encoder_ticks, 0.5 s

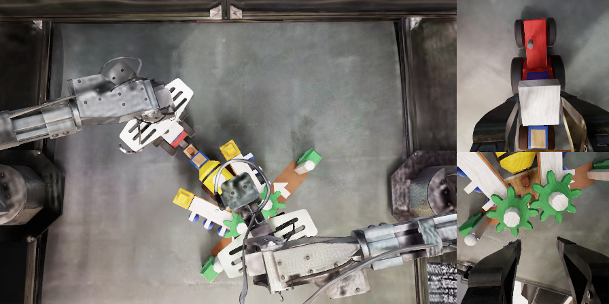R joints 12 12 -7 -4 88 77, -69 -70 189, 7 -3 -100, 45 -89 6, 39. L joints 22 8 14 3 69 -118, 138 124 102, 3 4 -100, 74 -68 0, 40. Camera -6 -8 861, 12 1 -99, 0 -100 -1
2188,2180,1966,2000,3048,2925,39,2296,2139,2207,2087,2830,702,40

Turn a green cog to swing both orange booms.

2047,2223,1880,2034,3064,2765,40,2357,2112,2249,2094,2814,761,0
